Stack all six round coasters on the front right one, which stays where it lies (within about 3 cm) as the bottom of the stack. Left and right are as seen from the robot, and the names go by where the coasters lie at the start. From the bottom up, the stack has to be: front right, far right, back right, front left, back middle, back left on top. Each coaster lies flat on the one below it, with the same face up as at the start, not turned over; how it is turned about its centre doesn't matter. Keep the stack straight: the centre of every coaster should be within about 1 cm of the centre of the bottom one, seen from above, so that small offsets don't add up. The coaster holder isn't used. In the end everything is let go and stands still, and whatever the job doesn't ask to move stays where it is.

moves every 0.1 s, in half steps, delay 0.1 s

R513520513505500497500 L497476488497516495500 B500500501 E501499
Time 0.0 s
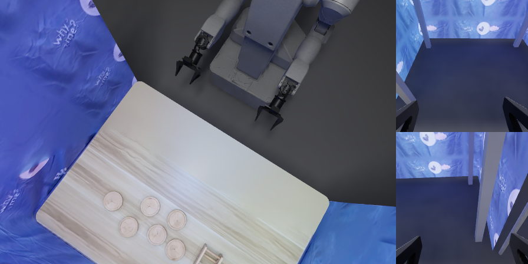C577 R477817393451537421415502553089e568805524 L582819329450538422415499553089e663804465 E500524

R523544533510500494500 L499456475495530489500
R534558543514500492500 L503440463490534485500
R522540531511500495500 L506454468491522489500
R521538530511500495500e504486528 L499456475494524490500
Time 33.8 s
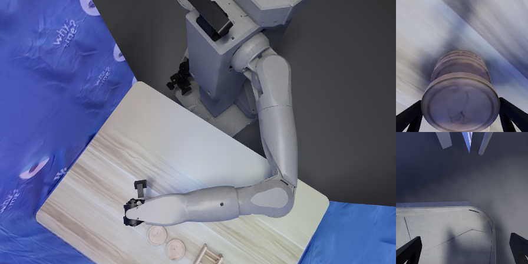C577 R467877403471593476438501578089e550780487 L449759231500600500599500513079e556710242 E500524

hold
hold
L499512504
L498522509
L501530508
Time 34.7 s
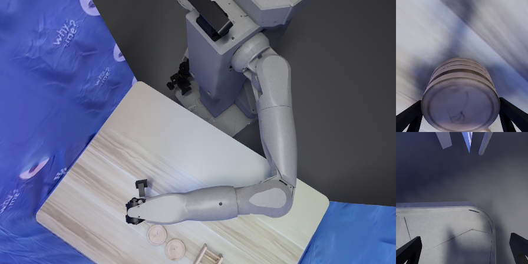C577 R467877403471593476438501578089e550780487 L448765231500600500599500514079e556712242 E500524

L500504503
L500502503498500499514
L500502503500500500512
L499500504500500500508
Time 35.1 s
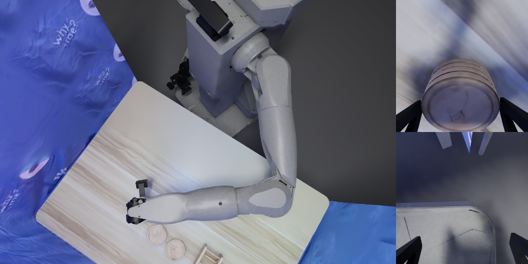C577 R467877403471593476438501578089e550780487 L449766231500600499599500514085e556712242 E500524

hold
L499474502
L500452500
L506454477
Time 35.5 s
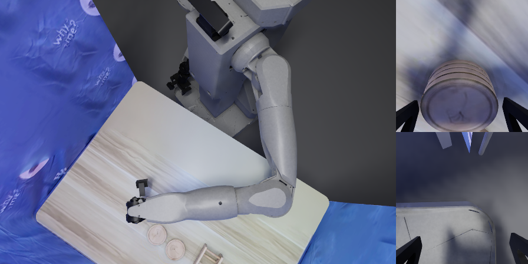C577 R467877403471593476438501578089e550780487 L449765231501600500599499514089e556712242 E500524

L509464451
L518488433
L527500424
L523502446
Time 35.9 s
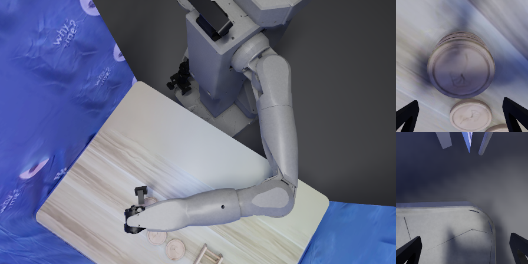C577 R467877403471593476438501578089e550780487 L450758223499600499599501513089e557710242 E500524

L520508449
L519512448
L517514447
L511508470
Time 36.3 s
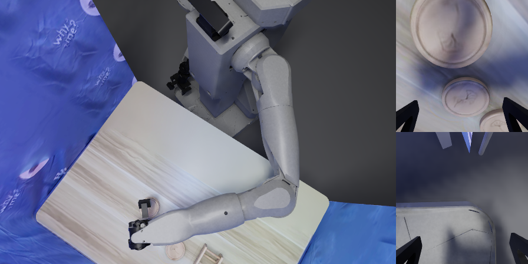C577 R467877403471593476438501578089e550780487 L454759212500600499599500514089e558710242 E500524

L508510478
L508512478
L509516476
L509516479
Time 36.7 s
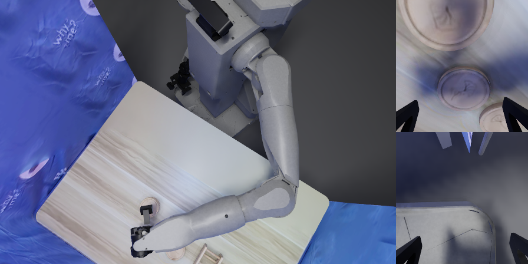C577 R467877403471593476438501578089e550780487 L455761208500600500599500514089e558711242 E500524

L507512482
L506508487
L503510493
L501514498
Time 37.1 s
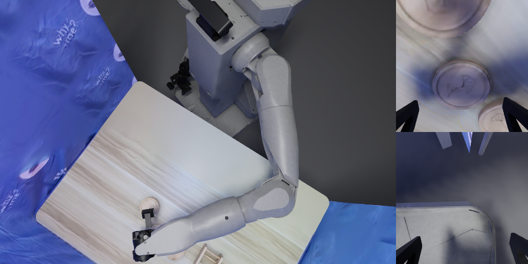C577 R467877403471593476438501578089e550780487 L456763205500600500599500515089e558712242 E500524

L501518498
L501516498
L501508498
hold
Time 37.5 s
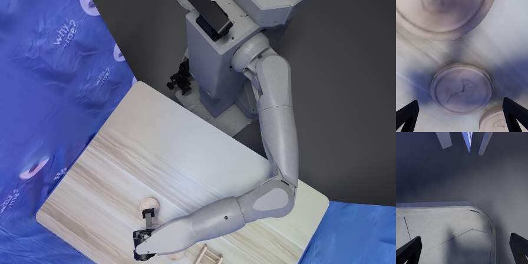C577 R467877403471593476438501578089e550780487 L456766205500600500599500515089e558712242 E500524

hold
hold
L501512496
L502524494
L504532495
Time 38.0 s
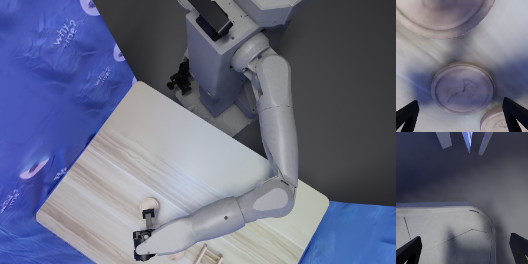C577 R467877403471593476438501578089e550780487 L456767204499600499599501515089e558713242 E500524

L504534498
L503526500
L502518501
L500510500501500498483e497516500
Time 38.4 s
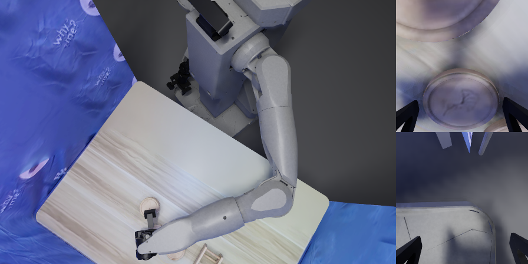C577 R467877403471593476438501578089e550780487 L456772204500600499599500515089e558715242 E500524

L500504500501500498483e497514500
L502508501501500498492
L503508503501500498494
L503480500500500500494
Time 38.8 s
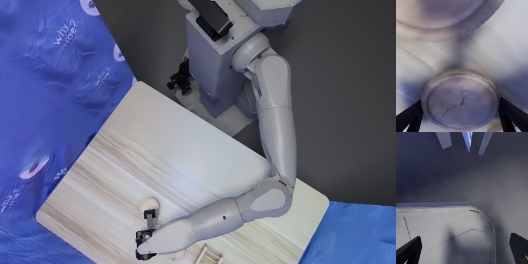C577 R467877403471593476438501578089e550780487 L456772204500600500599500515079e557716242 E500524

L504456501500500500494
L497434510500500500504
L491418518
L479420545
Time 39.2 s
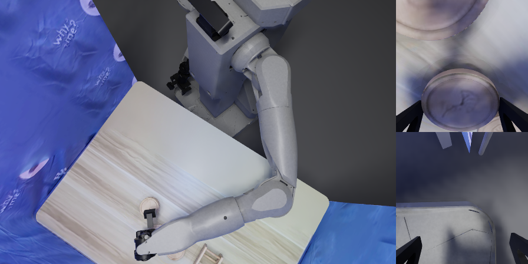C577 R467877403471593476438501578089e550780487 L457766205502600500599498514079e558714242 E500524

L475432567
L476456575
L478472569
L481482559
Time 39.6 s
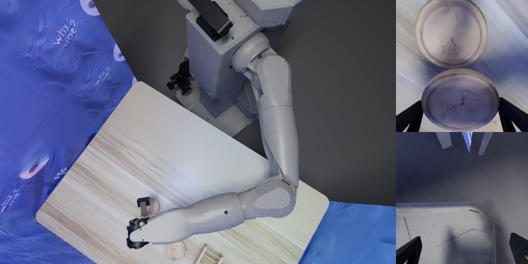C577 R467877403471593476438501578089e550780487 L453756217501600500599499515079e557710242 E500524

L487486536e497480500
L487492528e497482500
L487490526
L487490528
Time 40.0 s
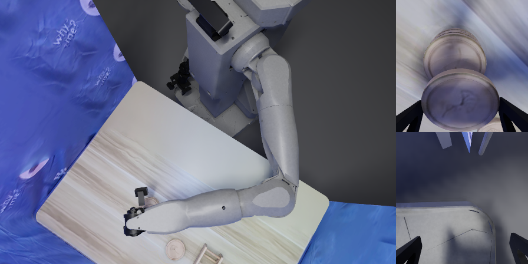C577 R467877403471593476438501578089e550780487 L451755225502600500599498515079e557708242 E500524

L490498525
L491496521
L492498517
L494496511
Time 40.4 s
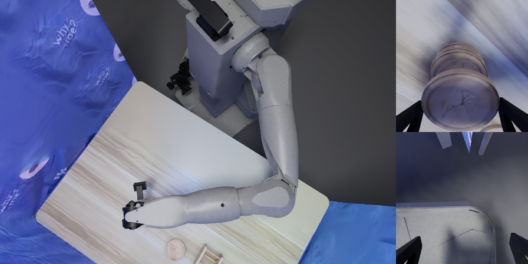C577 R467877403471593476438501578089e550780487 L449755229501600500599499514079e556708242 E500524

L496502505
L497508500
L497510500
L500510500
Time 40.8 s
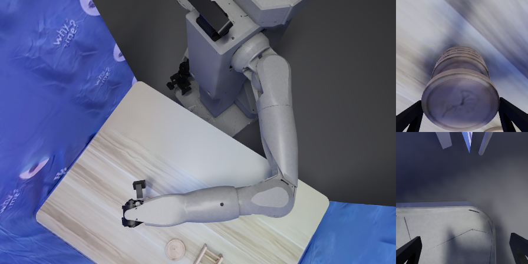C577 R467877403471593476438501578089e550780487 L449756230500600500599500514079e556708242 E500524

hold
hold
L499496502
L499496502
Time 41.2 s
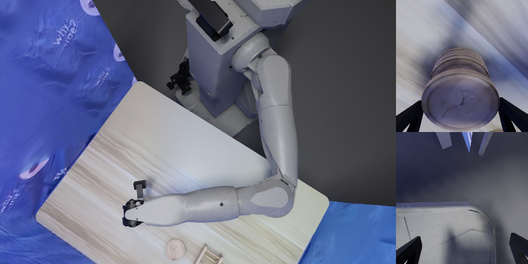C577 R467877403471593476438501578089e550780487 L449757230501600500599499514079e556709242 E500524

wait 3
L499508502
L499520504
L499526504
L500526503
L502522501
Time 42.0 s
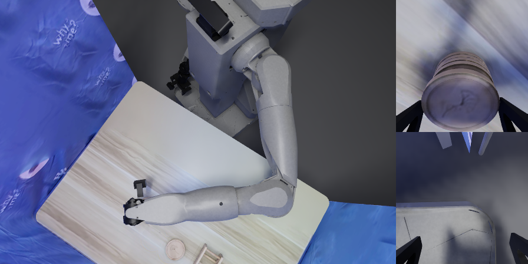C577 R467877403471593476438501578089e550780487 L448760231500600500599500514079e556710242 E500524

L502518501
L500510500
L502504501
L503502500500500500514
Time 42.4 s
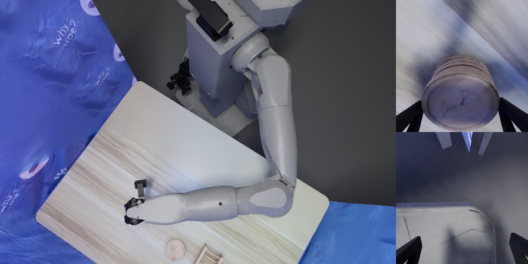C577 R467877403471593476438501578089e550780487 L448763231500600500599500514079e556711242 E500524

L501502498500500500512
L500500500500500500508
hold
L501476498
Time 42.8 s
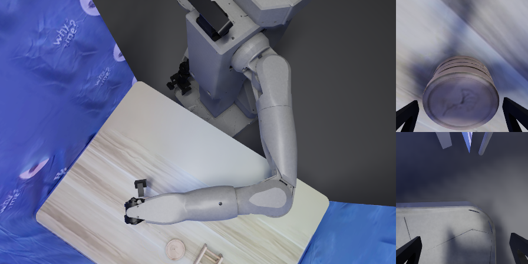C577 R467877403471593476438501578089e550780487 L448763231500600500599500514089e556710242 E500524

L501454498
L514456476500494500500
L525466453499488502500
L541488436500484500500
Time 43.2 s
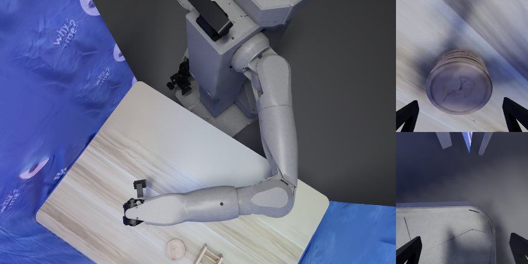C577 R467877403471593476438501578089e550780487 L449757229500600500599500516089e557709242 E500524

L547498432500484500500
L537502448500488500500
L536502449500488500500
L538504443501488498500
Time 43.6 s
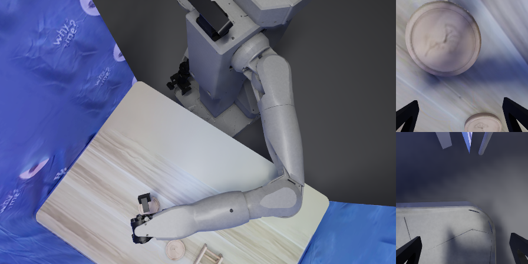C577 R467877403471593476438501578089e550780487 L457756218500600499597500526089e562709242 E500524

L534504451501490498500
L538508446500488500500
L541512443500488500500
L534512451500490500500
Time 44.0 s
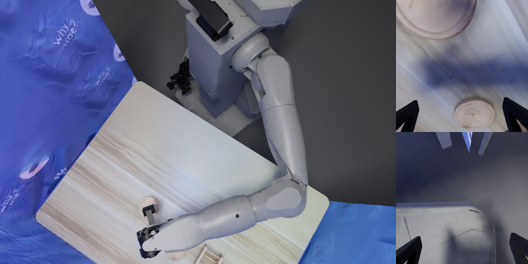C577 R467877403471593476438501578089e550780487 L463756208500600500594500533089e566709242 E500524

L536514449501488498500
L534514451501490498500
L532516454500490500500
L520510472
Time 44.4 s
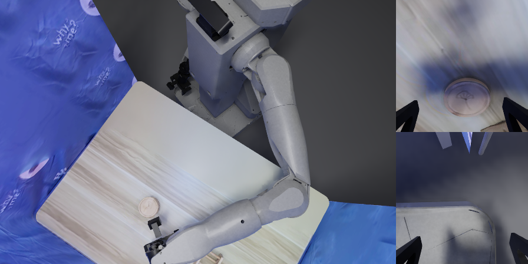C577 R467877403471593476438501578089e550780487 L469759198500600500592500540089e568710242 E500524

L518512478500494500500
L515514478500494500500
L515518478500494500500
L515516481501494498500
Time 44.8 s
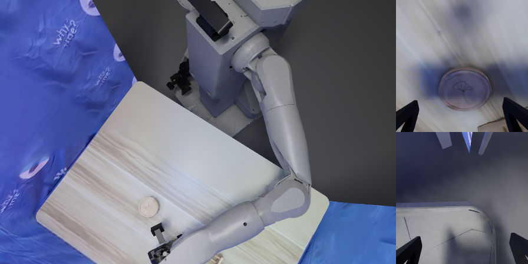C577 R467877403471593476438501578089e550780487 L472761193500600500590500544089e569711242 E500524

L513512484
L509508489500496500500
L504512495
L503516497
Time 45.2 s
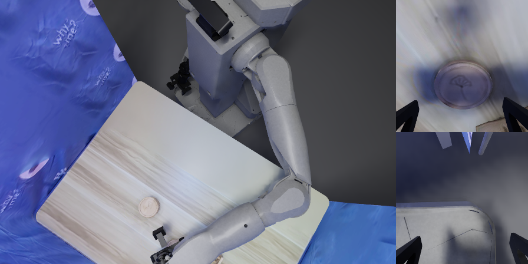C577 R467877403471593476438501578089e550780487 L474763191500600500589500547089e569711242 E500524

L503518500
L503514500
L501506498e500512500
Le500512500
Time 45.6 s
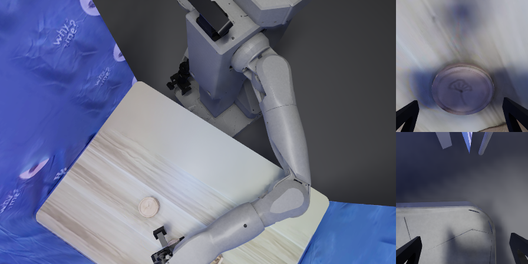C577 R467877403471593476438501578089e550780487 L474765190500600500588500547089e569712242 E500524

L503506500
L504506501
L503502500
hold
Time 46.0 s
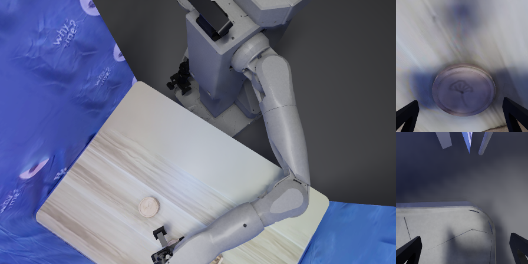C577 R467877403471593476438501578089e550780487 L474766190500600500588500547089e569714242 E500524

hold
L504512498
L508524496
L508532496
L507532498
L503526500
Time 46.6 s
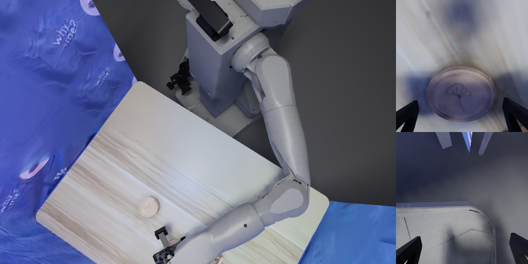C577 R467877403471593476438501578089e550780487 L475770190500600500588500547089e570715242 E500524

L500520500
L500512500500500500483
L500506500500500500483
L500504500500502500492
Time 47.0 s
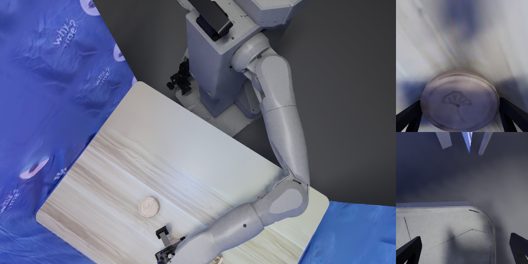C577 R467877403471593476438501578089e550780487 L475773190500600500588500548080e570716242 E500524

L500504500500502500494
L500480500500500500494
L500456500500500500494
L491434511500500500504
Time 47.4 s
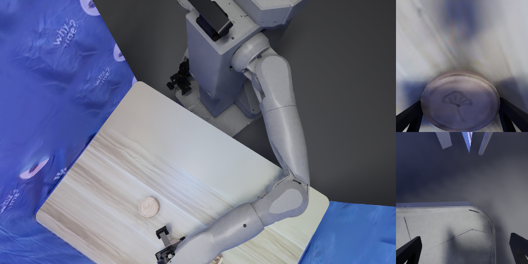C577 R467877403471593476438501578089e550780487 L476772190501600501588499547079e570715242 E500524

L479420519
L461424546
L452436564
L448456571
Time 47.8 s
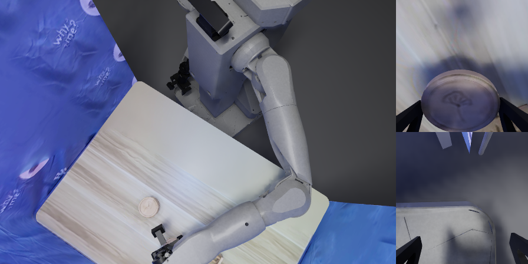C577 R467877403471593476438501578089e550780487 L473759195501600500587499549079e569712242 E500524

L451468568
L461476556
L461480556
L457482560
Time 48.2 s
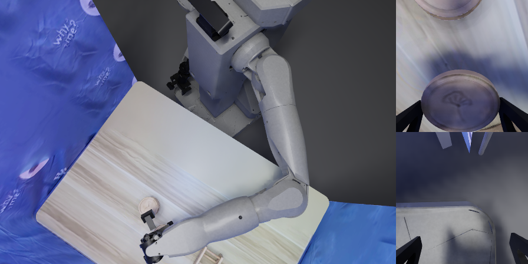C577 R467877403471593476438501578089e550780487 L465754207501600500588499548079e566710242 E500524

L458484559
L457486560
L460490560e474482500
L462492557e476482501
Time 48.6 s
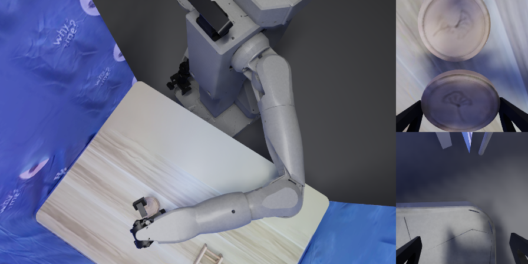C577 R467877403471593476438501578089e550780487 L457753218501600500587499548079e562709242 E500524

L472488534
L476490527
L479496527
L480498528
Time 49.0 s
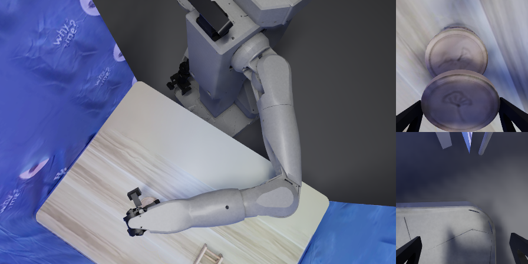C577 R467877403471593476438501578089e550780487 L453753225501600500588499548079e558707242 E500524

L482500526
L485500522
L486498517
L491498511
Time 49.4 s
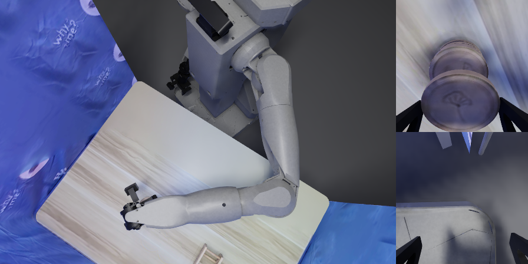C577 R467877403471593476438501578089e550780487 L450753229501600500588499548079e557707242 E500524

L494504508
L496510505
L497514503
L499510504
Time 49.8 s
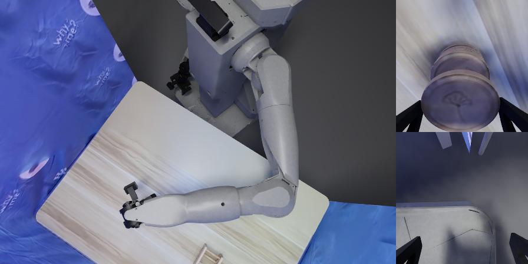C577 R467877403471593476438501578089e550780487 L449754230500600500588500548079e556707242 E500524

L499504504
hold
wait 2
L497510503
L496522505
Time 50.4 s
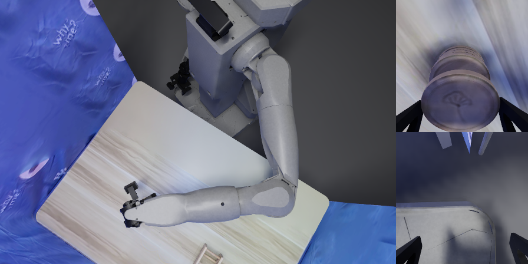C577 R467877403471593476438501578089e550780487 L449755230500600500588500548079e556708242 E500524

L498528506
L499528507
L499522504
L497516503
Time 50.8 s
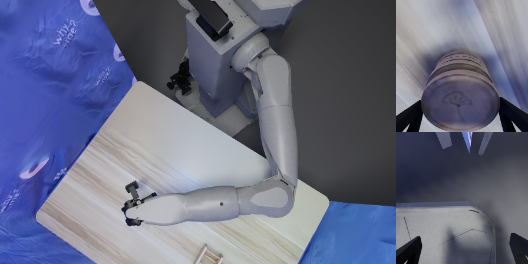C577 R467877403471593476438501578089e550780487 L449759231500600500588500548079e556709242 E500524

L499508502
L499504502
L499502502500502500514
L499502502500502500512
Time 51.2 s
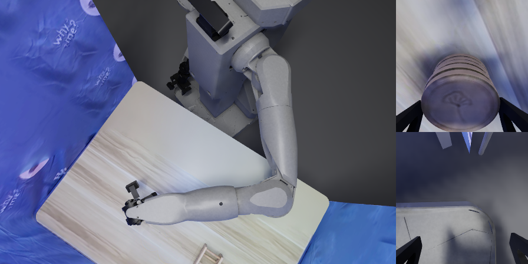C577 R467877403471593476438501578089e550780487 L448761231500600500588500548080e556710242 E500524

L500500500500500500508
L500498500
L500488500
L500476500
L500462500
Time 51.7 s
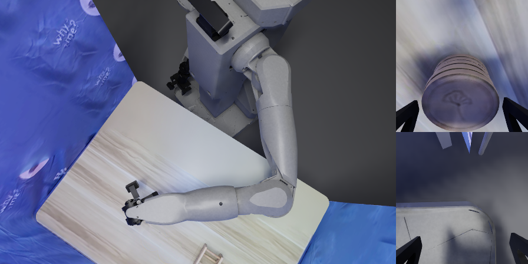C577 R467877403471593476438501578089e550780487 L448761231500600500588500548089e556710242 E500524

L498448499
L498444499
L496448499
L498470499
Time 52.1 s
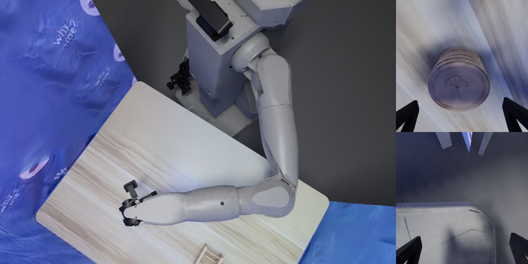C577 R467877403471593476438501578089e550780487 L449752232501600500588499547089e556707242 E500524

L498488499
hold
hold
hold
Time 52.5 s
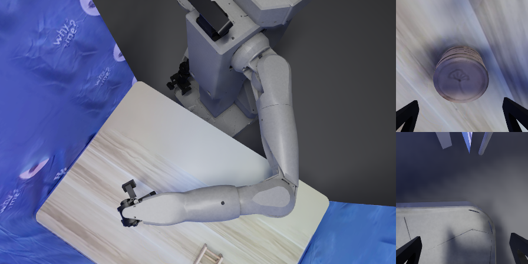C577 R467877403471593476438501578089e550780487 L448749231500600499588500547089e555705242 E500524

hold
hold
hold
hold
